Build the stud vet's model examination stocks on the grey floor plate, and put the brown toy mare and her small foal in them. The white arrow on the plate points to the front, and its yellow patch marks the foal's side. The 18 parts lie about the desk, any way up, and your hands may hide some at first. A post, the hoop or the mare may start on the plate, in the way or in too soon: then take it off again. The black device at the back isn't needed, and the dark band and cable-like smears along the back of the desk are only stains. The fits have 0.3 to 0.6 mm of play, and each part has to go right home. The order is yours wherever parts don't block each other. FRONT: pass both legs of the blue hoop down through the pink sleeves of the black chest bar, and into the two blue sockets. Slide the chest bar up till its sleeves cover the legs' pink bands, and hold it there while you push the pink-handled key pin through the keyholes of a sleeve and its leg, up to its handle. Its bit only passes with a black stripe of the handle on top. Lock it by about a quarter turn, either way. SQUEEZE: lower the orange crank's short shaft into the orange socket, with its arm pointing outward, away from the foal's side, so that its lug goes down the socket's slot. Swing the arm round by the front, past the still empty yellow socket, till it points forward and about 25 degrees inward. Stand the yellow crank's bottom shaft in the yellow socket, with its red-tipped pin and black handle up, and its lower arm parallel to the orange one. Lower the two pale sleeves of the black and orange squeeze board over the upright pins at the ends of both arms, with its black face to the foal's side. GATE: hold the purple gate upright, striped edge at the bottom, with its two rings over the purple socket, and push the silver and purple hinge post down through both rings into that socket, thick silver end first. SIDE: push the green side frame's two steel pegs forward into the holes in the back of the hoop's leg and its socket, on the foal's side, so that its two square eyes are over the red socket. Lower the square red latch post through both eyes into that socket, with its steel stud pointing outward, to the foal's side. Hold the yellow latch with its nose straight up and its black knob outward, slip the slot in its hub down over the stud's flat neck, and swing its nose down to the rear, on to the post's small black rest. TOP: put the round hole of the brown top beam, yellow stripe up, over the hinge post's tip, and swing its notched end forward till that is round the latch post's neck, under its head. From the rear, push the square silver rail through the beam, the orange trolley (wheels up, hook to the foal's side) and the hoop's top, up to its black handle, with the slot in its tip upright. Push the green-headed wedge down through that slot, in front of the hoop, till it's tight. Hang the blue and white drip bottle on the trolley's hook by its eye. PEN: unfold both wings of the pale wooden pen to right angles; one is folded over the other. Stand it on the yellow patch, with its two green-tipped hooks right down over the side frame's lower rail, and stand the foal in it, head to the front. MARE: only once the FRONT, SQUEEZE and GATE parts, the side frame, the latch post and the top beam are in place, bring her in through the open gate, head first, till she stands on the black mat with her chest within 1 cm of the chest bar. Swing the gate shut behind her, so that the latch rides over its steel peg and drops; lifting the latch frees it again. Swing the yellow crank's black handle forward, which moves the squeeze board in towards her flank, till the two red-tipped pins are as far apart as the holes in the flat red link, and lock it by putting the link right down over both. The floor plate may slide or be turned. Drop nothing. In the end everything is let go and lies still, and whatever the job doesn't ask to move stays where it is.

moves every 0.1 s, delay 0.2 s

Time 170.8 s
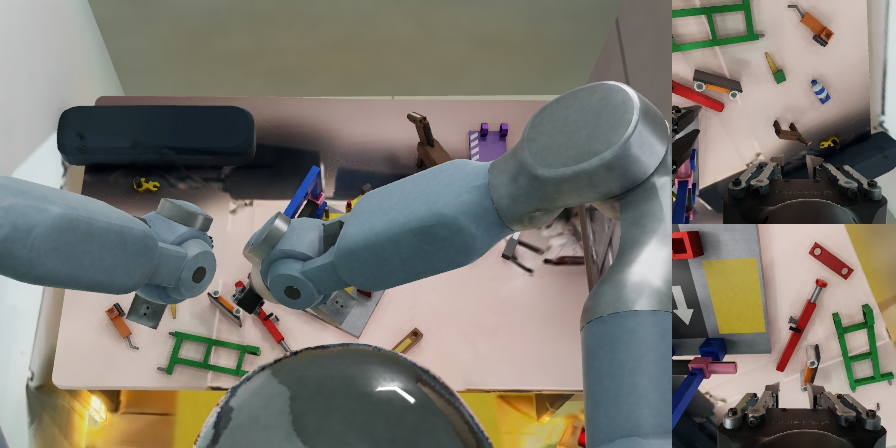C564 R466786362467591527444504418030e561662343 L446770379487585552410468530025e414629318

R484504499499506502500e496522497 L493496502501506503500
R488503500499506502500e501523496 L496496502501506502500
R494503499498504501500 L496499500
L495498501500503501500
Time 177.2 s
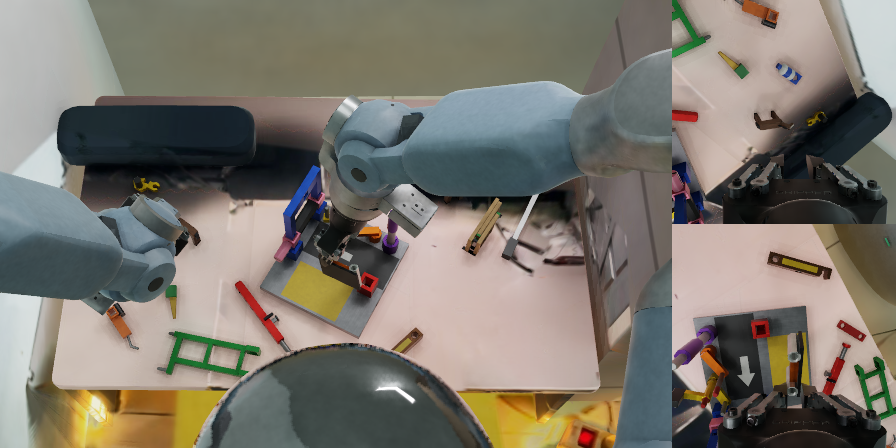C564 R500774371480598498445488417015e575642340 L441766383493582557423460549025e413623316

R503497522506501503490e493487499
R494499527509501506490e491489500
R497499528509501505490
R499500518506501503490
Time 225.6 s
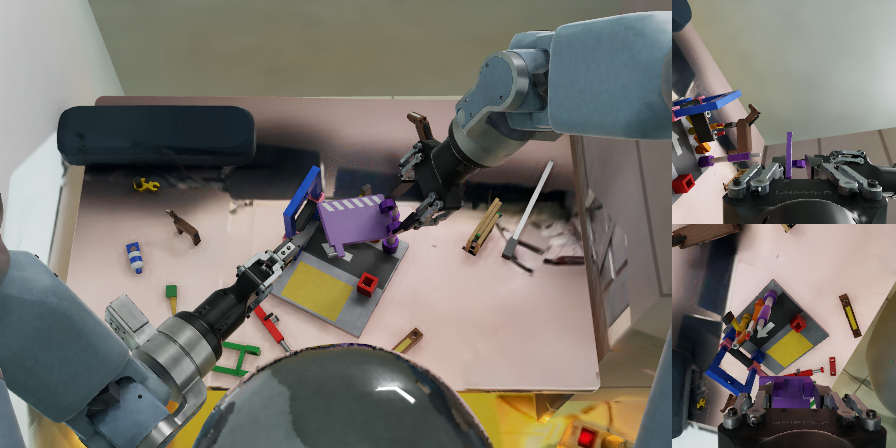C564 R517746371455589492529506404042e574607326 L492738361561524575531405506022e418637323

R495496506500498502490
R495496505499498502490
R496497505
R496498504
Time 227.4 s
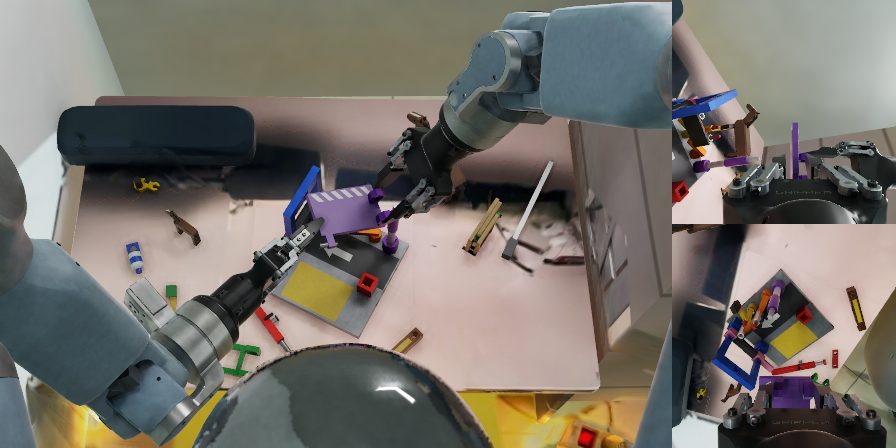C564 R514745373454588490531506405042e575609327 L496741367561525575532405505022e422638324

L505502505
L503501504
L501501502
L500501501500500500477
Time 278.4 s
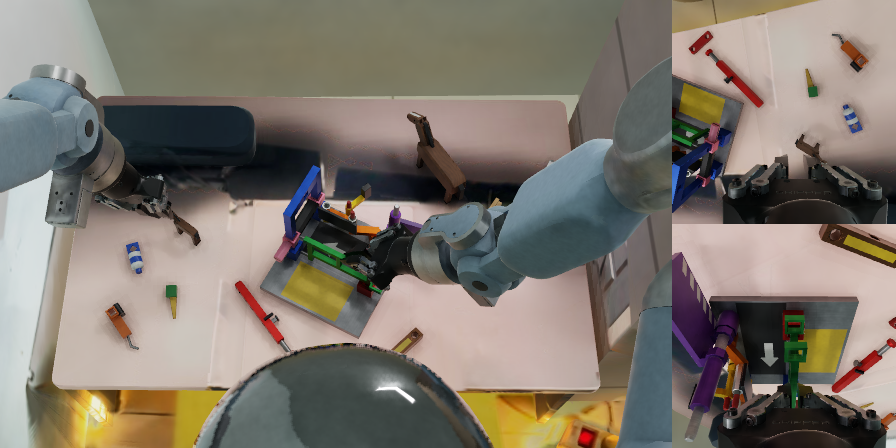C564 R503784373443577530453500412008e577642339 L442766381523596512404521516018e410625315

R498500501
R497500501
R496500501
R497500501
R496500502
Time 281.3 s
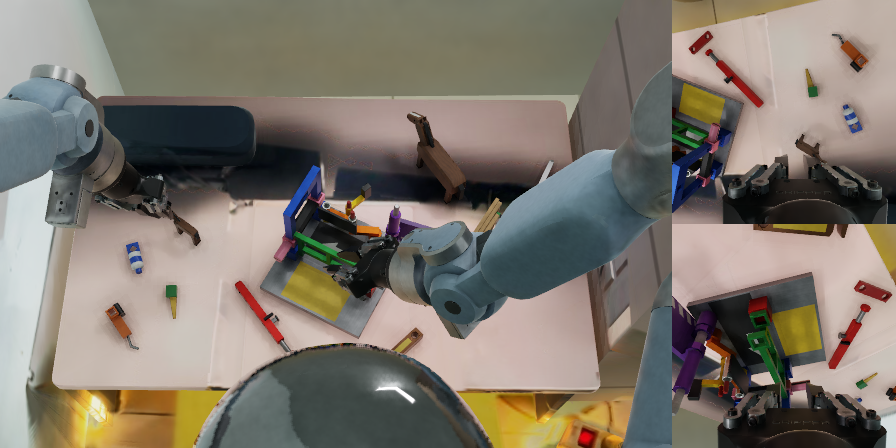C564 R497776366452578541428492431028e578639338 L442766381523596512404521516018e410625315

R474497475494517503500
R473496477495517503500
R474496477494517503500
R475496477494517503500e492531504
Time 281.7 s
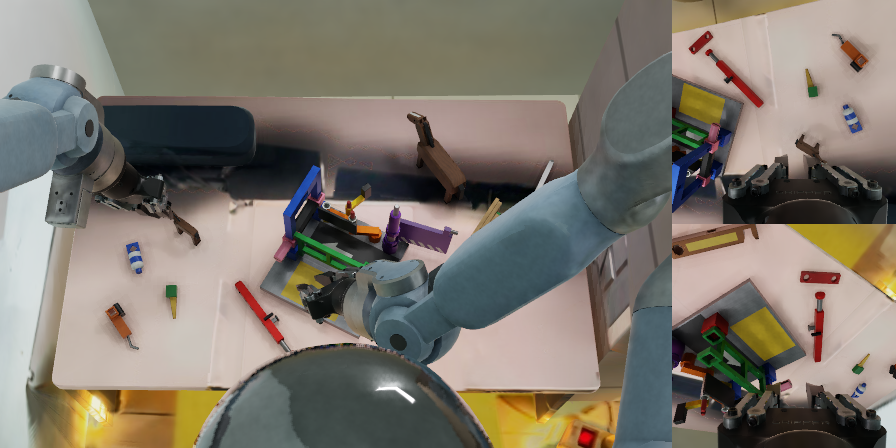C564 R488774358461579547413485454028e574646340 L442766381523596512404521516018e410625315

R474496478495518504500e492537503
R474497476494518504500
R474497477494517503500
R475495481494518504500e483535500
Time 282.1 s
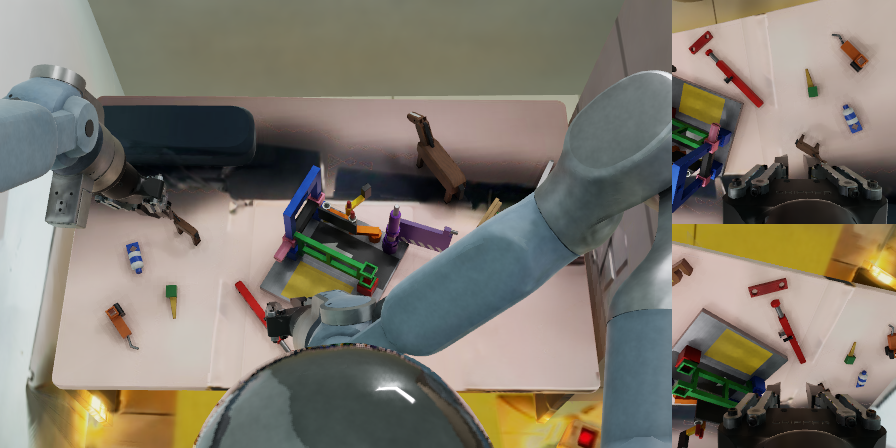C564 R480773349472582550404479481028e568658342 L442766381523596512404521516018e410625315

R477496482494518504500e493553494
R479498483494518506500
R481499483494518507500
R488500486493517509500e514575469
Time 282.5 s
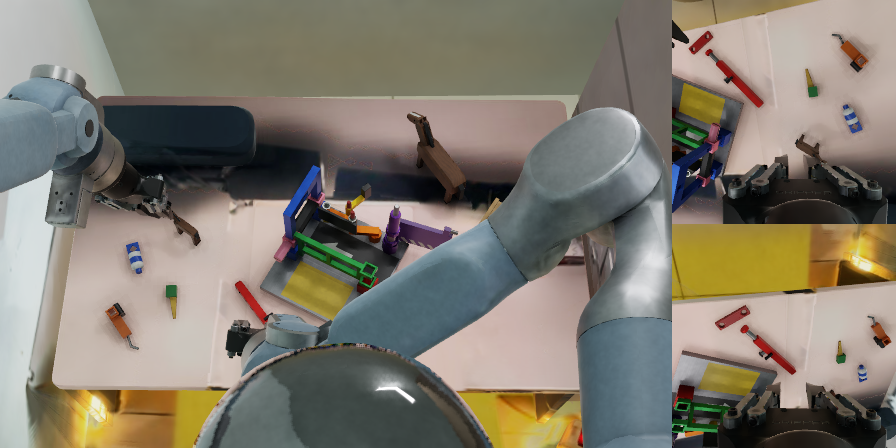C564 R470770341481584550405472511028e565680337 L442766381523596512404521516018e410625315

R492500488493517511500
R498501491493516512500
R498500491493514514500
R502500494494514514500e522550451
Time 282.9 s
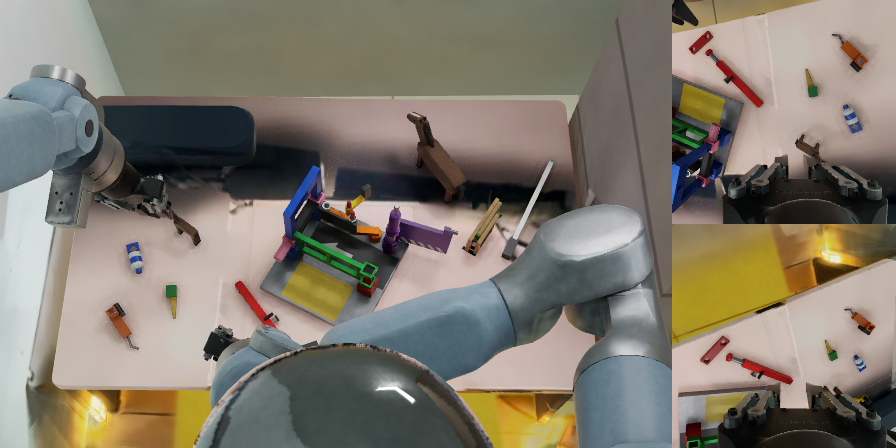C564 R467770338479586547413462532028e570703326 L442766381523596512404521516018e410625315

R502499494495514514500e518547447
R502500494494513514500
R502499495494513515500
R503498497495514514500e508535441
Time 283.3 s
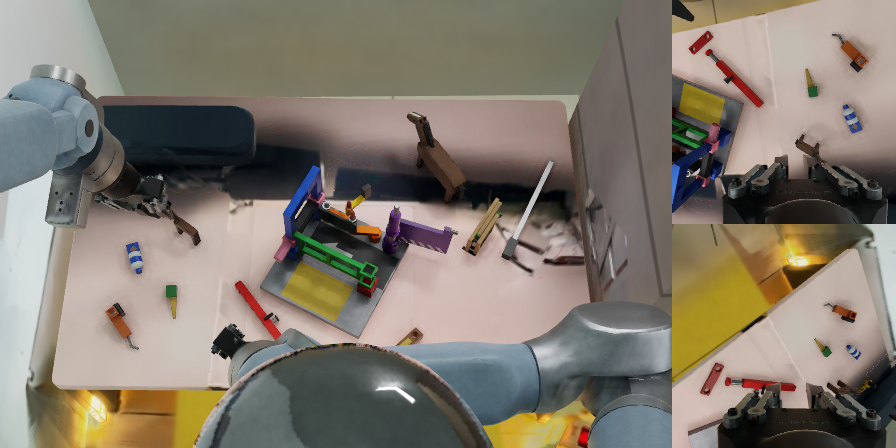C564 R468770336471585545431449551028e577721307 L442766381523596512404521516018e410625315

R503499495495514514500e502533437
R501499494495514515500
R501498496495514515500
R502498496495513514500
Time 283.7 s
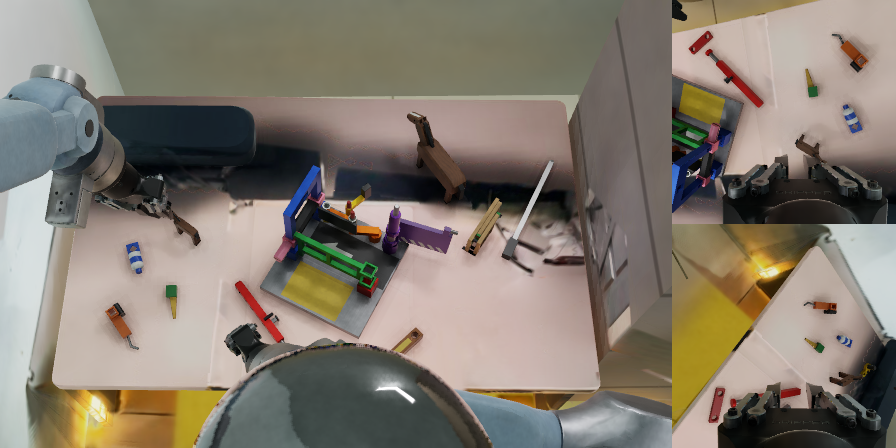C564 R469769336463581546454442567028e581732285 L442766381523596512404521516018e410625315

R502499497495513514500e490515440
R503501497494514514500e487512440
R504505497494515513500
R506507500494515512500
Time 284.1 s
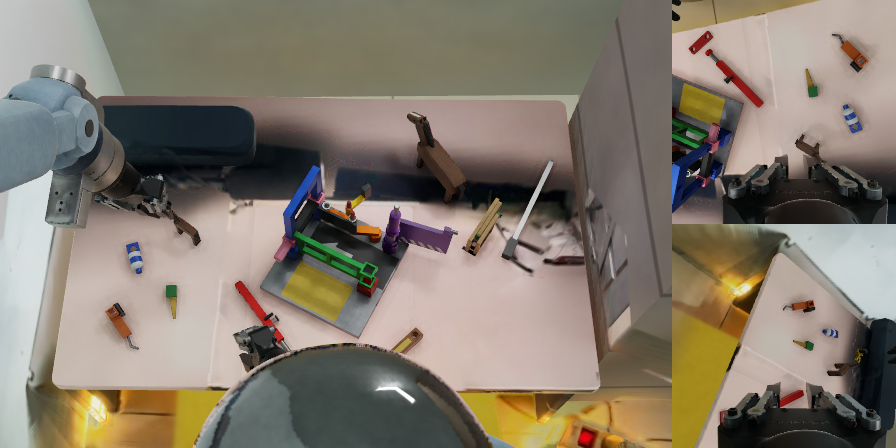C564 R469769335456577547480441578028e580738264 L442766381523596512404521516018e410625315

R504506500496508507500e493501472
R503503500499503502500
hold
hold
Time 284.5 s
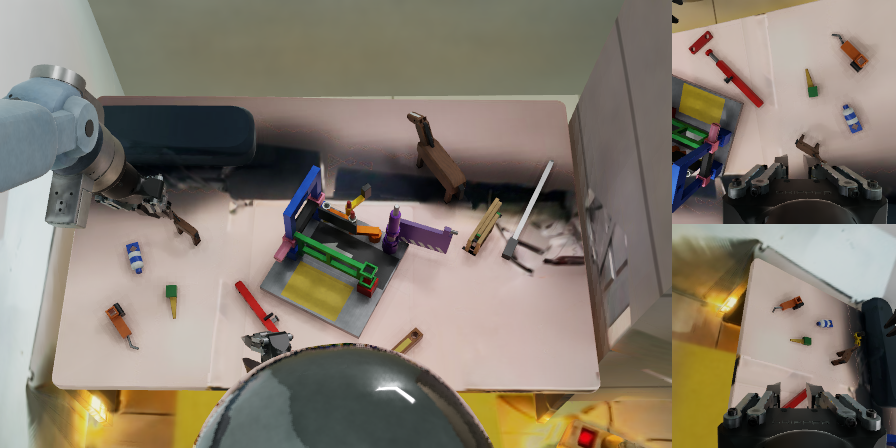C564 R470771335455575549496444583028e578740251 L442766381523596512404521516018e410625315

hold
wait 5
R496508511493496500500
R492517523486493500500
R495519536485493499500e474504547
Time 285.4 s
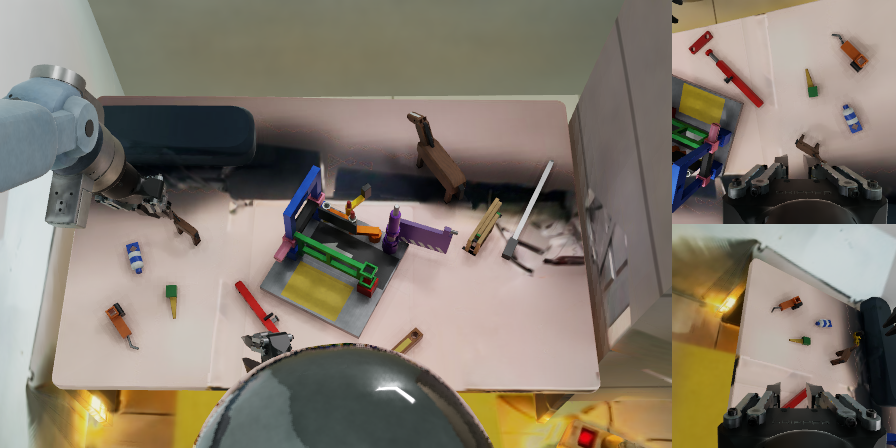C564 R469772334453577543494448585028e575740254 L442766381523596512404521516018e410625315

R495521534484493499500e476500550
R498514521490496500500
R500513520492497499500
R495514515489495499500
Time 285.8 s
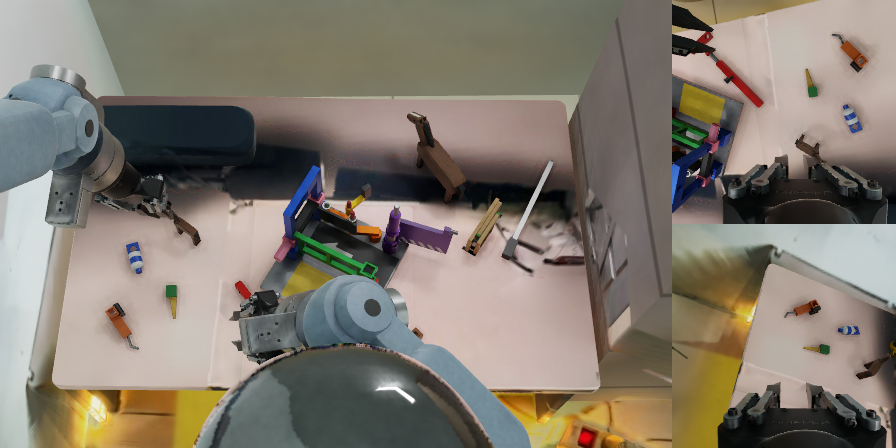C564 R466778346450583524486465593028e567740270 L442766381523596512404521516018e410625315

R497512522490496499500e499489544
R499509513495498500500e509489532
R503510511496498498500
R499509507494497499500
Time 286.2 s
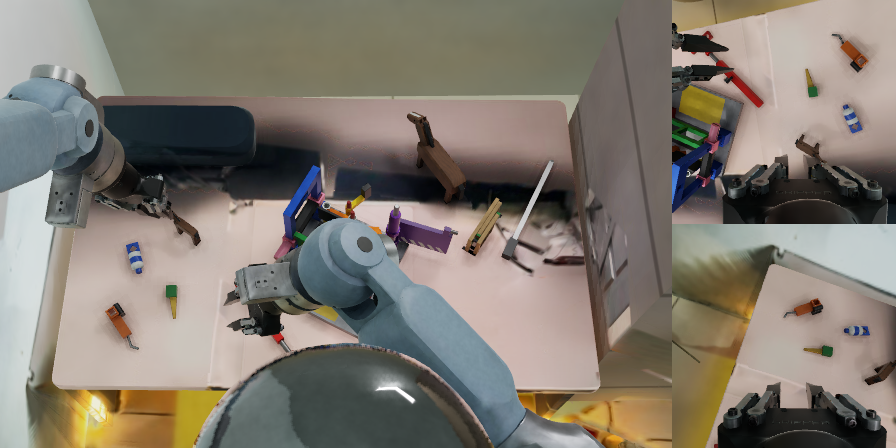C564 R463782352449585511480476595028e564738282 L442766381523596512404521516018e410625315

R498507511495497500500
R500507508496498500500e508488525
R500505506496499499500e512487525
R504506508498498498500
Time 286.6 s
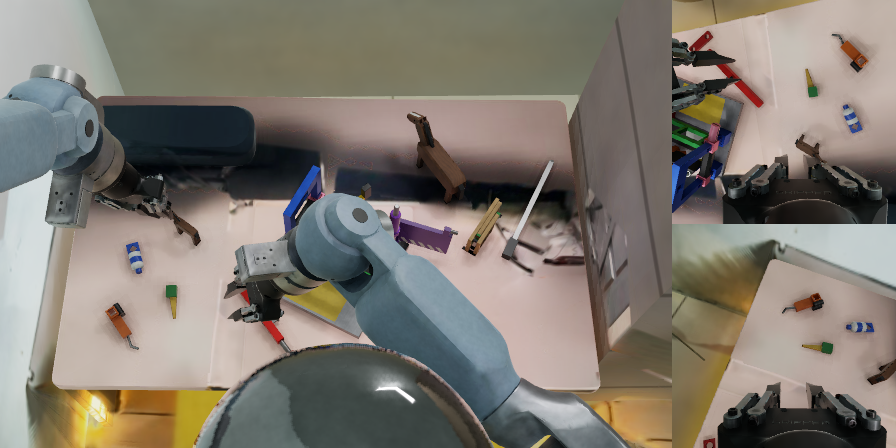C564 R461784353448586502477484596028e564735290 L442766381523596512404521516018e410625315

R501505506497498499500
R500506504496498499500
R498503504497498500500e506489518
R500502503e509491514
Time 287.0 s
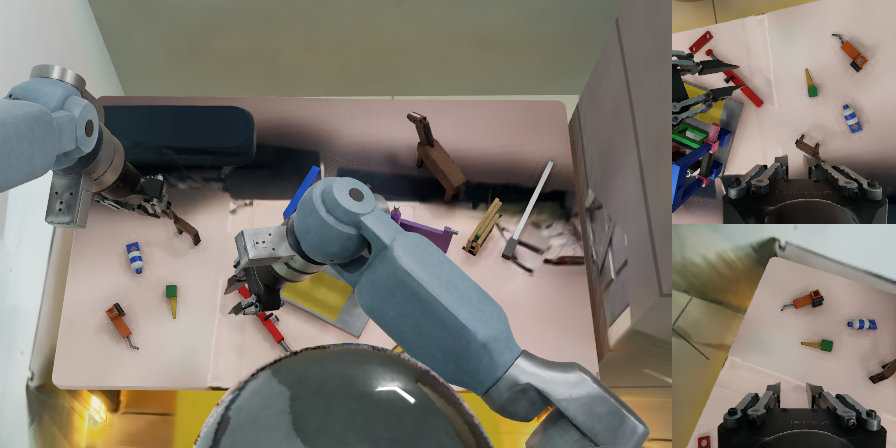C564 R462786356450587497474488596028e566731297 L442766381523596512404521516018e410625315

R506504504
R502502500
R502502500
R502501500
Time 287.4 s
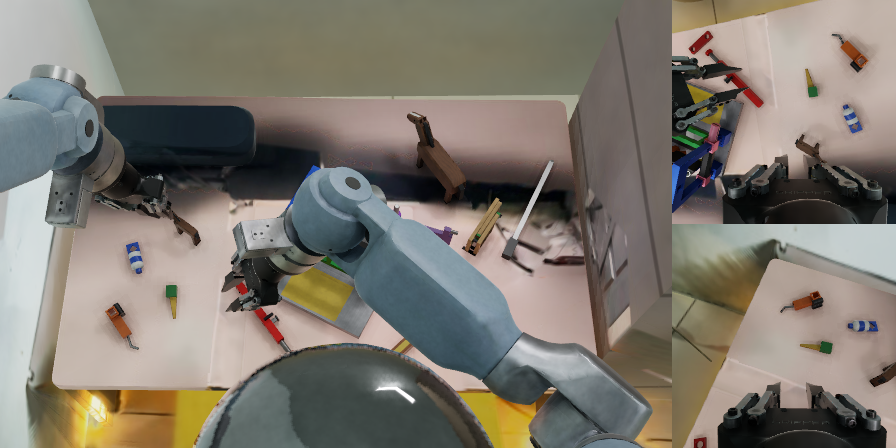C564 R462787357450586496473489596028e567729301 L442766381523596512404521516018e410625315

R502501500
R502501500
R502501500
R502501500
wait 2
Re510493508
Re518485517
R502501502e521480522
R502501502e519478522
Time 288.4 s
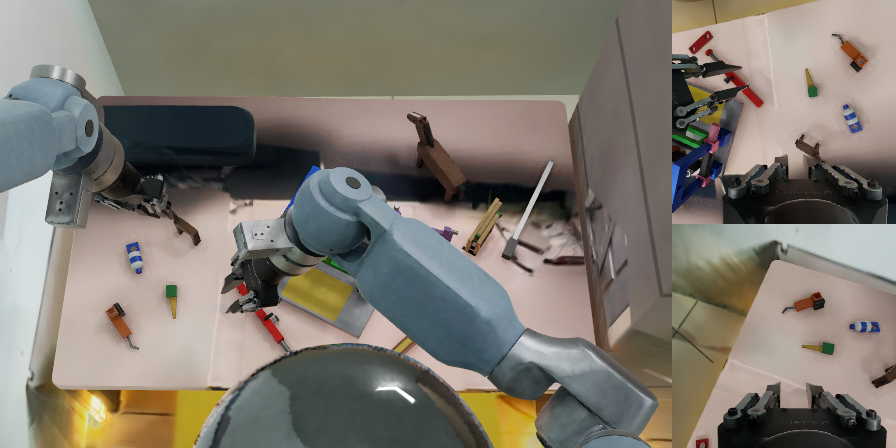C564 R461787356449586495473490596028e570726304 L442766381523596512404521516018e410625315

R502502502e517477522
R502502502e515475522
R503502501e514474522
R503501502e512473522
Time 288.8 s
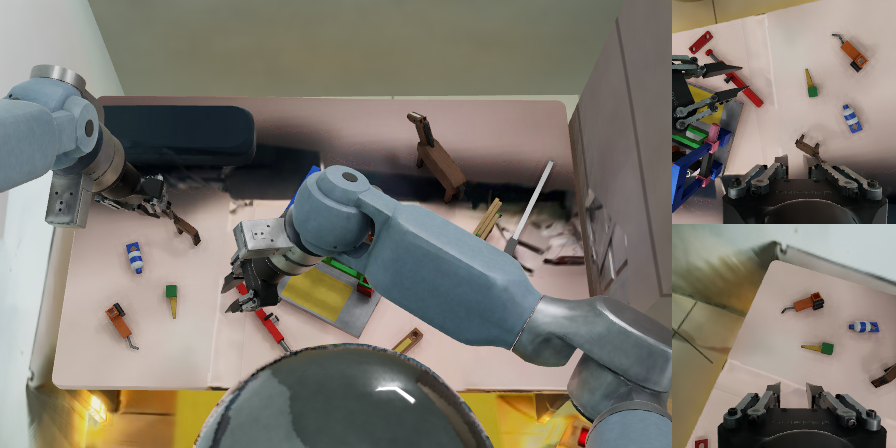C564 R461787356449586495473490596028e577717313 L442766381523596512404521516018e410625315

R502501502e509472522
R502500502e507471521
R503501502e505470520
R503501502e503469520
